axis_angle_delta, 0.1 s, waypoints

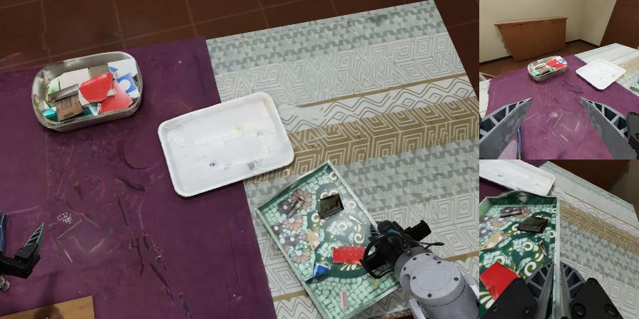R 300 -263 82, 65 6 -76, 38 -89 25, 8. L 362 400 216, 78 -30 -55, -38 -93 -3, 78. Camera 139 41 1005, 35 -5 -94, -13 -99 0

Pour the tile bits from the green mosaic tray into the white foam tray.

right position: 3.8 0.6 4.0; rotation: -0.66 -0.29 0.69 10.1; gripper: 0.0
